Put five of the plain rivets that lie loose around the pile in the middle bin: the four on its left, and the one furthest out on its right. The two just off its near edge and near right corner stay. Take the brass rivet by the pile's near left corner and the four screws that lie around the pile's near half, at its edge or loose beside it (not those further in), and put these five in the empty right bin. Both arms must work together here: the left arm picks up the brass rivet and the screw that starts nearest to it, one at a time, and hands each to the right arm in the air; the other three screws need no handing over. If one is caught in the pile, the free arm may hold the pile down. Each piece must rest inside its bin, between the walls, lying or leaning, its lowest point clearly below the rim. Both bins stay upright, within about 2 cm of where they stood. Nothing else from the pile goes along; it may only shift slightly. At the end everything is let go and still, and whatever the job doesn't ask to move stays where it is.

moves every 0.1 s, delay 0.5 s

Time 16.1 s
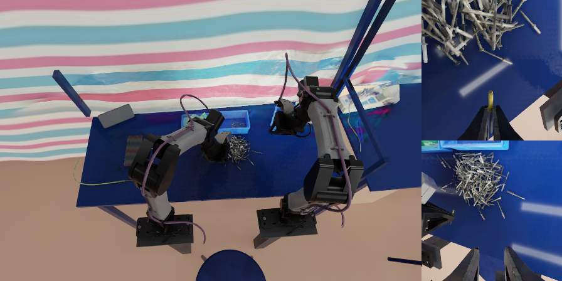C562 R550695361454588510589544512020 L510731347548586484582449472004

R466523489484496521500 L518476508497491480497
R468518489488497519500 L514477509499493484497
R471514489490497516500 L511478510501495487497
R477509491493498513500 L507481508502496490497
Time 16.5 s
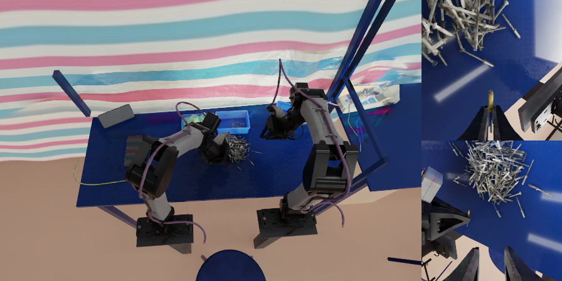C562 R543703360442582497581558508020 L513730345561577484576436484004

R480507492493498511500 L505483507502497492497
R482506491493499510500 L504484506502498493497
R484505491493499509500 L503484506502498494497
R486505490492499508500 L502485505502499494497
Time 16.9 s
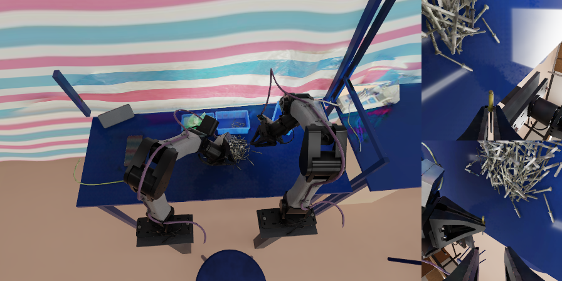C562 R535713358431570483571571500020 L518729345573567486567426493004

R489503491493499507500 L502486505502499495497
R490503490494500506500 L501486505502499495497
R489503490495500505500 L501486505502499495497
R488504489495500504500 L501486505502499495497
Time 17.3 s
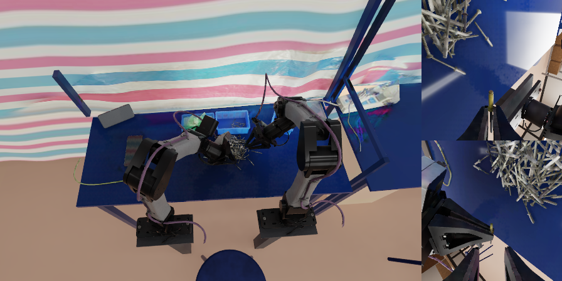C562 R530715357426564479565576499020 L519728345575565487565424495004

R490502491495500503500 L501486505502499495497
R493501492495501503500 L501486505502499495497
R495499493495501503500 L501486505502499495497
R496499492495501503500 L502488505502499496497
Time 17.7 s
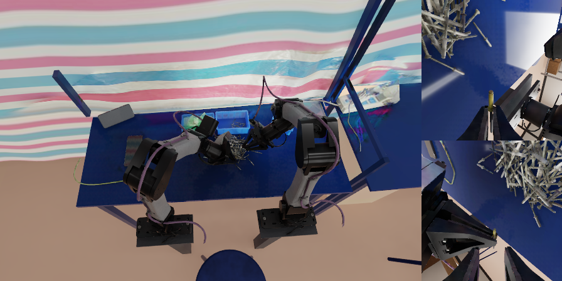C562 R528717357424560477562578497020 L519727345575564487564424495004

R496498492495501503500 L502492503502499497497
R496498492495501503500 L502496502
R496498491495501503500 L501498501
R496498491494501503500
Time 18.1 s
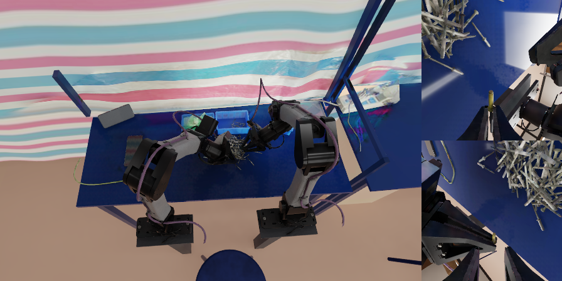C562 R526718356423560477562578498020 L519727346576564487564423495004

R496498491494501503500
R496498492495501503500
R496498492495501503500
R496498491495500502500
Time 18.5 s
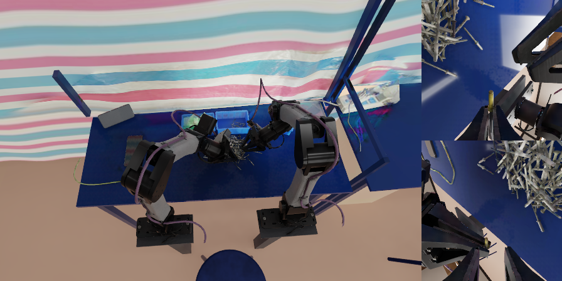C562 R526718356423560477562579499020 L519724347578562489561421494004

R496497491494500502500
R496497491494500502500
R496497491494501502500
R496497491494501502500
R496497491495500502500
